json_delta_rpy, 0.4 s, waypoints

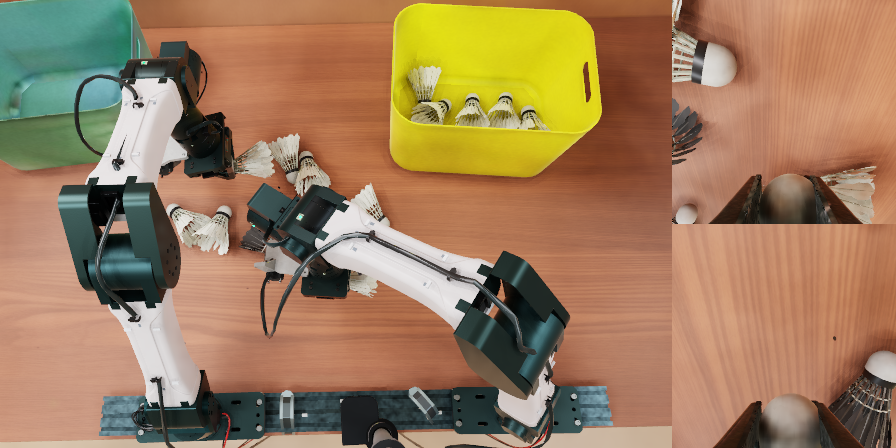R 205 37 94, -4 -7 -100, 99 -10 -3, 21. L 403 211 86, -8 -25 -97, 99 6 -9, 21. Camera 23 26 908, 32 0 -95, -2 -100 -1

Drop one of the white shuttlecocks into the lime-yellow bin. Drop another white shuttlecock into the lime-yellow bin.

{"right": {"position": {"x": 5.7, "y": 6.0, "z": 20.2}, "rotation": {"roll": 2.7, "pitch": -1.8, "yaw": -0.5}, "grip": 0.22}, "left": {"position": {"x": 12.6, "y": 2.8, "z": 27.9}, "rotation": {"roll": 0.3, "pitch": -4.4, "yaw": 0.2}, "grip": 0.21}}
